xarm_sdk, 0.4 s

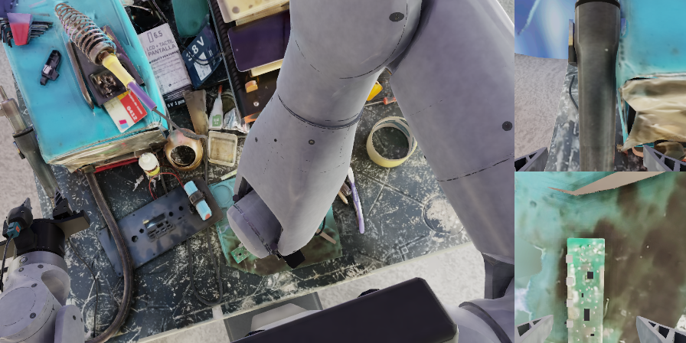R 184 -28 67, -1 0 -100, -95 -31 1, 39. L 348 302 121, 81 4 -59, 5 -100 0, 46. Camera 104 21 908, 22 -7 -97, -32 -95 0
right.set_servo_cartesian([184.0, -27.5, 67.4, 179.3, 0.0, -71.9])
right.set_gripper_position(402)
left.set_servo_cartesian([348.2, 302.4, 121.5, -179.6, -53.9, 2.4])
left.set_gripper_position(473)

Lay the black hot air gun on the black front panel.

right.set_servo_cartesian([194.8, -122.1, 101.2, 179.8, -0.2, -72.2])
right.set_gripper_position(408)
left.set_servo_cartesian([386.6, 303.4, 87.1, -179.7, -54.1, 2.5])
